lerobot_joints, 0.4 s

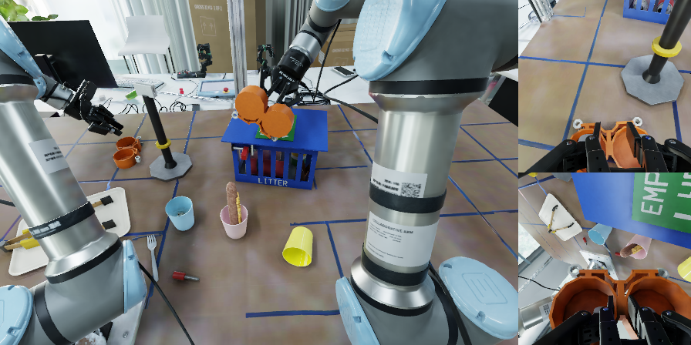R joints 91 -69 75 -51 -55 -8, 458 -71 307, -60 57 -56, -30 -81 -50, 23. L joints -59 -123 -84 -78 53 119, 685 451 129, 15 -61 -77, -99 -16 -6, 32. Camera -144 -25 651, 73 -3 -68, -6 -100 -2
{"right_j1.pos": 91.4, "right_j2.pos": -69.0, "right_j3.pos": 74.6, "right_j4.pos": -51.2, "right_j5.pos": -54.7, "right_j6.pos": -8.2, "right_grip.pos": 27, "left_j1.pos": -58.5, "left_j2.pos": -122.7, "left_j3.pos": -84.2, "left_j4.pos": -78.1, "left_j5.pos": 53.1, "left_j6.pos": 118.8, "left_grip.pos": 39}

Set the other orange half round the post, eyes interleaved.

{"right_j1.pos": 91.4, "right_j2.pos": -69.0, "right_j3.pos": 74.6, "right_j4.pos": -51.2, "right_j5.pos": -54.7, "right_j6.pos": -8.2, "right_grip.pos": 0, "left_j1.pos": -56.7, "left_j2.pos": -128.6, "left_j3.pos": -82.3, "left_j4.pos": -78.4, "left_j5.pos": 51.7, "left_j6.pos": 118.8, "left_grip.pos": 38}
